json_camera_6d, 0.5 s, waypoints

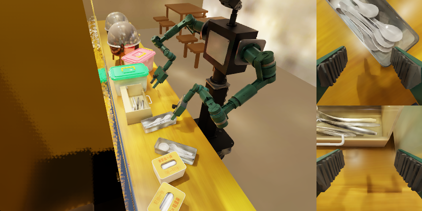R -48 -188 1607, -59 72 37, -29 -62 73, 71. L 116 76 1336, -42 65 63, 29 -57 77, 63. Camera 1012, 0 -77 -63
{"right": {"position": [-0.048, -0.188, 1.607], "rotation": [-0.754, -0.328, -0.569, -0.286, -0.616, 0.734], "gripper": 0.071}, "left": {"position": [0.116, 0.076, 1.336], "rotation": [-0.860, -0.508, -0.049, 0.290, -0.566, 0.772], "gripper": 0.063}}

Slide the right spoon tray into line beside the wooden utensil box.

{"right": {"position": [-0.048, -0.188, 1.607], "rotation": [-0.754, -0.329, -0.569, -0.286, -0.615, 0.734], "gripper": 0.072}, "left": {"position": [0.178, 0.030, 1.397], "rotation": [-0.843, -0.197, -0.500, -0.302, -0.595, 0.745], "gripper": 0.064}}
